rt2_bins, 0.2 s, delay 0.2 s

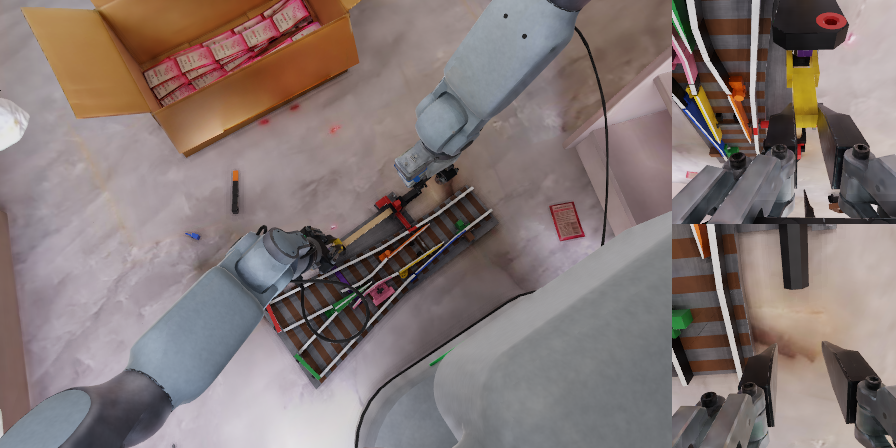R 340 -174 104, -1 -15 -99, 100 4 -1, 31. L 324 84 116, 3 -50 -86, 100 6 0, 14. Camera 151 199 1089, 21 -14 -97, -55 -84 0

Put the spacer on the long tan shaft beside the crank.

0 128 128 128 128 128 128 176 128 128 127 128 128 128 255
